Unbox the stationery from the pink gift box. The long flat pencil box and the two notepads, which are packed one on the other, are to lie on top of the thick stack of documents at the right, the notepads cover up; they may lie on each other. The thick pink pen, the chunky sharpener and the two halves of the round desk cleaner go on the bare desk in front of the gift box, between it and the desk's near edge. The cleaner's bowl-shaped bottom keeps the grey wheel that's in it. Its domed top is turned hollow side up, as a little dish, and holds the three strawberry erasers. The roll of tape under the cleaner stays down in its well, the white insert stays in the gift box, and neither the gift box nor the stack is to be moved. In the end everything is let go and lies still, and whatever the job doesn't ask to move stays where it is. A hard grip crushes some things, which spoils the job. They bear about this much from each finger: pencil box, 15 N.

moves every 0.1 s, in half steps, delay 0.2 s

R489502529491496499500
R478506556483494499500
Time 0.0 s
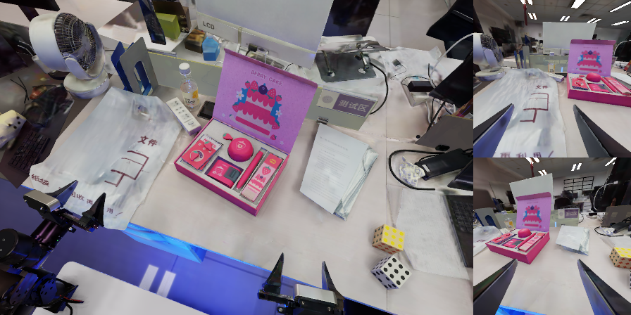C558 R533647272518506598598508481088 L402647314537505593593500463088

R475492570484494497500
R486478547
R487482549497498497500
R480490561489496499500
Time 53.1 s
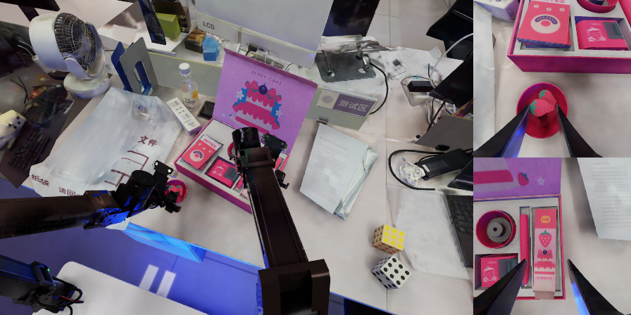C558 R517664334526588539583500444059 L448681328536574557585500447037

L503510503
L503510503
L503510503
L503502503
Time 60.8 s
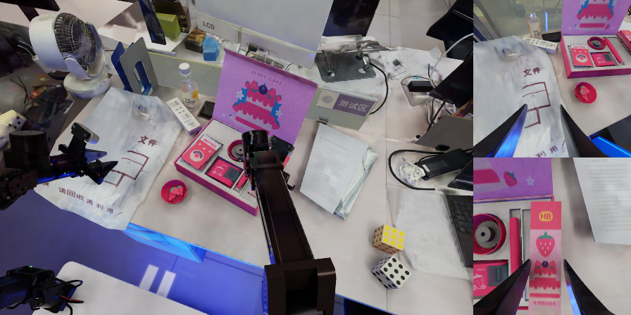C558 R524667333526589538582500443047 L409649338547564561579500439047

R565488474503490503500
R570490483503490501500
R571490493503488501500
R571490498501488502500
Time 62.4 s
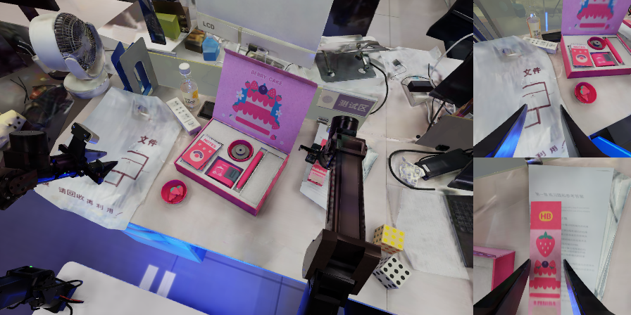C558 R566670348514590541590506456047 L409649338547564561579500439047

R498520501
R499516503
R499512504
R497508505
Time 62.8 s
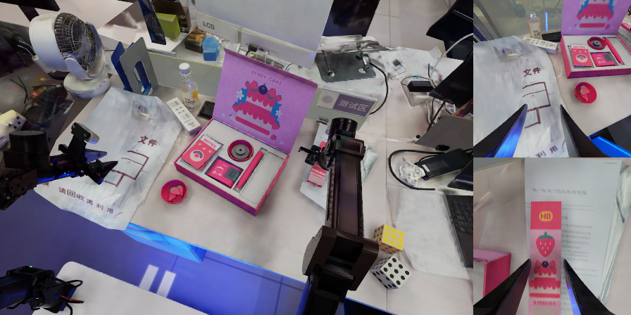C558 R566674348513591539590506456047 L409649338547564561579500439047

R499512503
R499512503
R497504505
R497498503
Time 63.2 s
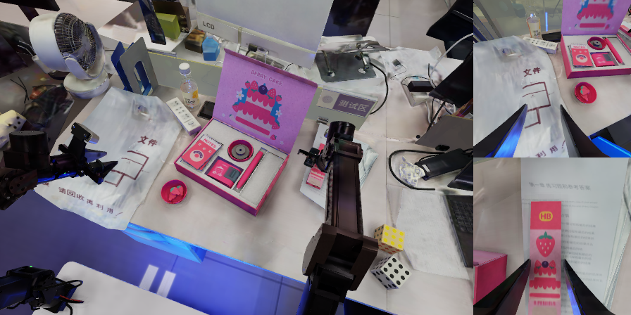C558 R566677348513591539590506457047 L409649338547564561579500439047

R496498501
R498496501
R498496501
R496496501
R498496501
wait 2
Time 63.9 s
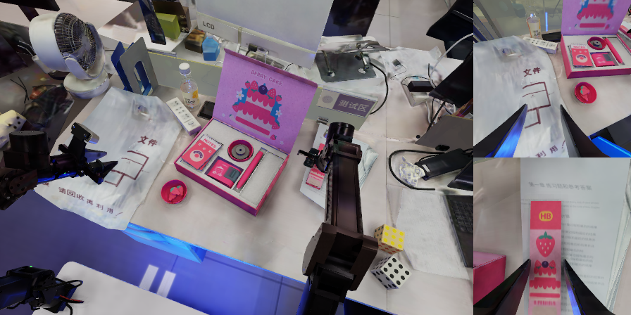C558 R566678348513591540590506457047 L409649338547564561579500439047

R498498501500498500514
R498498501500498500510
R500498500500500500505
hold
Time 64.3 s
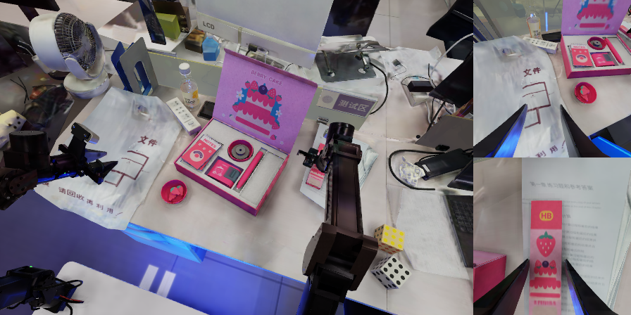C558 R566678348513591540591506458054 L409649338547564561579500439047

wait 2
R492456488
R482414478
R458420470
R439456463499504498500
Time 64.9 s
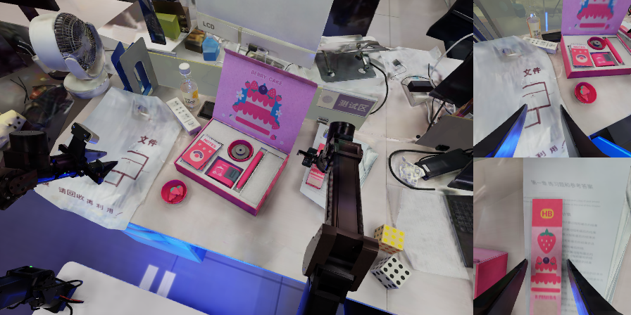C558 R565674347512591539591506458057 L409649338547564561579500439047

R432492459496506499500
R430500475497506499500
R433494489499508498500
R429494496499508498500
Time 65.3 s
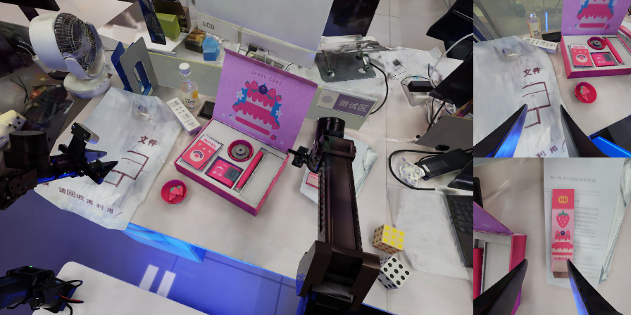C558 R553666340512592538591505458057 L409649338547564561579500439047

R454500496499506498500
R454500496497508499473
R445500499497510497473
R430500500497510497485
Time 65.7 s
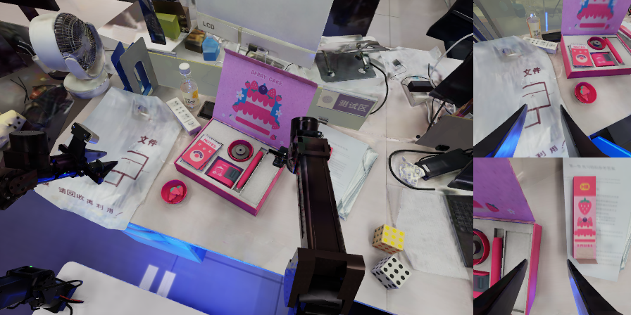C558 R540664340514592538590505456051 L409649338547564561579500439047

R448504501497506499500
R456508500496508499500
R448508502495508497500
R436508504495508497500
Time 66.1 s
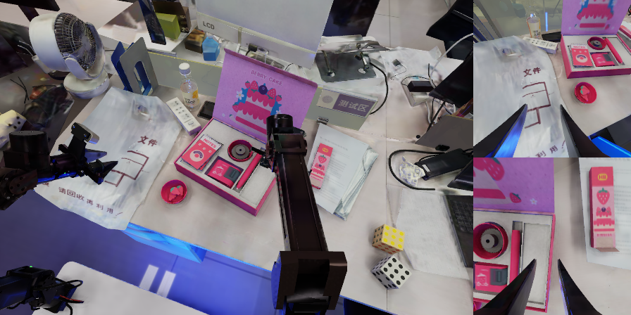C558 R529663340515592537589504454031 L409649338547564561579500439047

R448508501495506497500
R466508499497508497500
R473506501497508497500
R473506503497506497500
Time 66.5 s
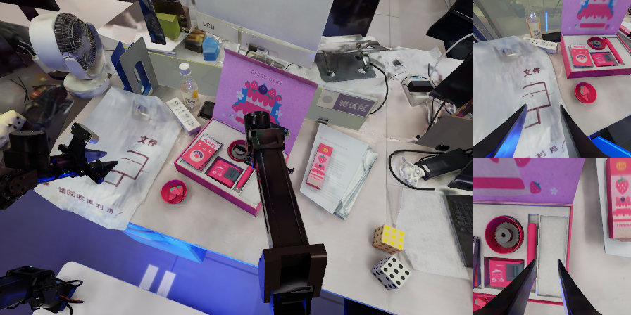C558 R518663341516592535588503452031 L409649338547564561579500439047

R471508501
R480510498497504497500
R489508499497504497500
R489508499497504497500
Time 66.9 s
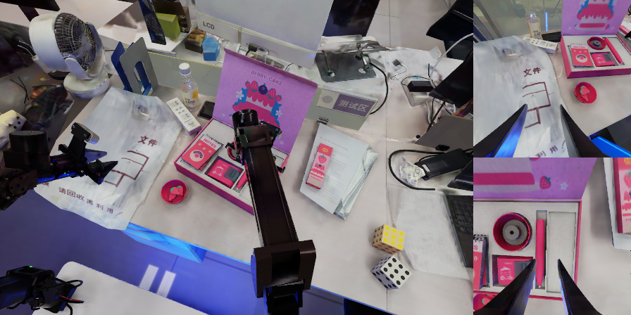C558 R512663342517592534587502450031 L409649338547564561579500439047

R489508499
R489508499
R489508499
R496508499
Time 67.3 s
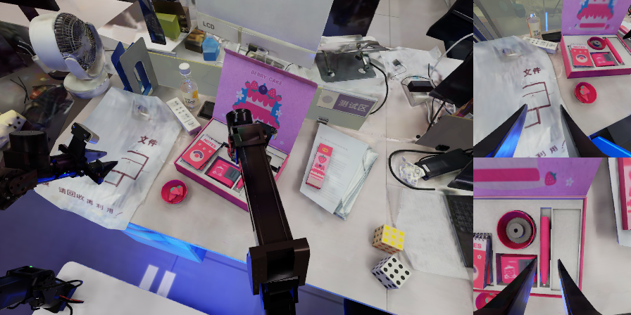C558 R509663342518593533586502450031 L409649338547564561579500439047

R500508500
R504508499
R506508498
R506508498
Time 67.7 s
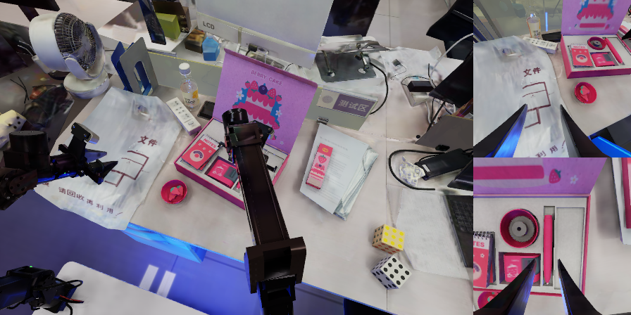C558 R507663343518593533586502449031 L409649338547564561579500439047

R504506499
R504506499
R502504499
hold
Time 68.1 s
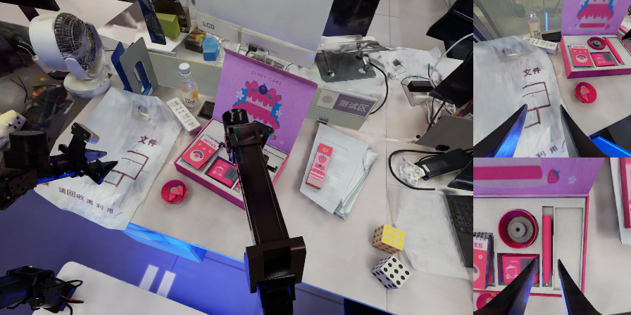C558 R508663342519593533586501449031 L409649338547564561579500439047

hold
hold
hold
hold
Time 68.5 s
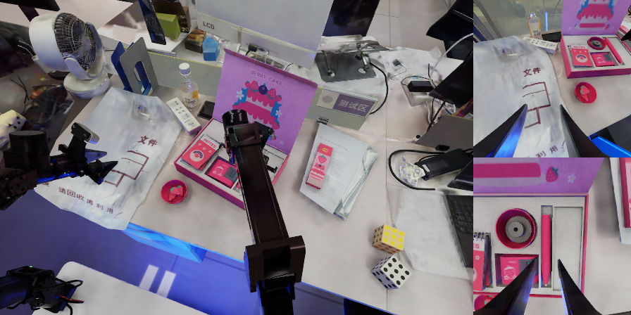C558 R508664342519593532586500449031 L409649338547564561579500439047

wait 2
R499520504
R499536509
R497540511
R497532511
R499524509
R500520506
